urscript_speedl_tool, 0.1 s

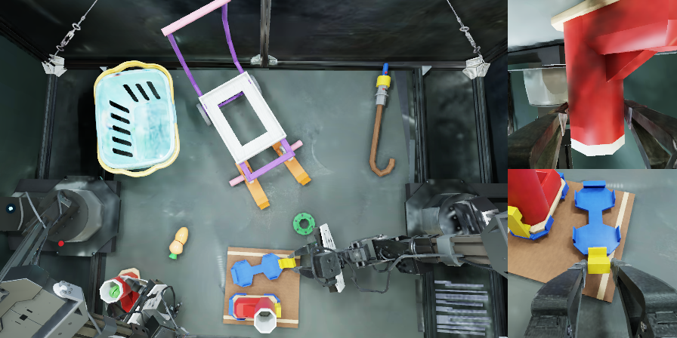R 87 817 -113, -84 50 -21, -25 -1 97, 22. L -332 782 -170, -77 41 48, -53 0 -85, 48. Camera 866, -1 99 15, 100 1 0

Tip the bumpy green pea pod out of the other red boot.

speedl(in_tool([0.000, 0.000, 0.000, 0.00, 0.00, 0.00]), a=5) # right
rq_move(255) # right
speedl(in_tool([-0.153, -0.020, -0.110, -0.08, 0.26, -0.18]), a=5) # left
rq_move(241) # left
